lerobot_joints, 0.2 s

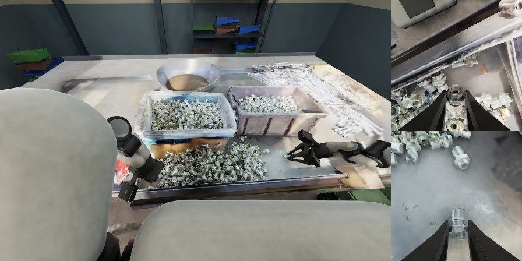R joints -42 71 -72 -72 40 -25 -47, 429 -350 27, 26 63 -73, 92 -39 -1, 21. L joints -38 79 -60 -130 -82 -55 -36, 316 215 53, 5 -3 -100, 38 92 -1, 21. Torso joints 705. Base. Camera 62 58 565, 70 0 -72, 0 -100 0
{"right_j1.pos": -42.0, "right_j2.pos": 71.3, "right_j3.pos": -72.3, "right_j4.pos": -71.6, "right_j5.pos": 40.2, "right_j6.pos": -24.8, "right_j7.pos": -47.4, "right_grip.pos": 23, "left_j1.pos": -37.7, "left_j2.pos": 79.5, "left_j3.pos": -60.2, "left_j4.pos": -130.2, "left_j5.pos": -82.5, "left_j6.pos": -55.3, "left_j7.pos": -35.8, "left_grip.pos": 23, "t1.pos": 704.6, "forward.pos": 0.0, "left.pos": 0.0, "turn_left.pos": 0.0}

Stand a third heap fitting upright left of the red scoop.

{"right_j1.pos": -45.1, "right_j2.pos": 71.7, "right_j3.pos": -74.4, "right_j4.pos": -74.5, "right_j5.pos": 38.4, "right_j6.pos": -19.2, "right_j7.pos": -45.8, "right_grip.pos": 0, "left_j1.pos": -40.1, "left_j2.pos": 79.6, "left_j3.pos": -60.2, "left_j4.pos": -127.3, "left_j5.pos": -71.2, "left_j6.pos": -54.9, "left_j7.pos": -42.4, "left_grip.pos": 0, "t1.pos": 704.6, "forward.pos": 0.0, "left.pos": 0.0, "turn_left.pos": 0.0}
